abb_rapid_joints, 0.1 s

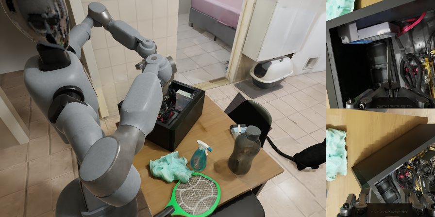R joints -114 -18 98 127 13 39 -70, 338 -171 367, 16 37 -91, -6 93 37, 48. L joints 134 44 -88 -108 -8 -10 50, 452 69 225, 12 -36 -92, -33 86 -38, 4. Camera 73 -798 973, 31 68 -66, 91 -42 0
T_ROB_R: MoveAbsJ [-113.7,-18.1,97.6,126.6,13.5,38.6,-69.6], vmax, fine, tool0;
T_ROB_R: g_MoveTo 48.1;
T_ROB_L: MoveAbsJ [134.4,43.8,-87.8,-108.3,-8.2,-10.5,49.8], vmax, fine, tool0;
T_ROB_L: g_MoveTo 4.2;

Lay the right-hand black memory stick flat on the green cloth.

T_ROB_R: g_MoveTo 47.0;
T_ROB_L: MoveAbsJ [134.4,42.7,-88.5,-109.7,-7.8,-10.8,47.7], vmax, fine, tool0;
T_ROB_L: g_MoveTo 0.0;
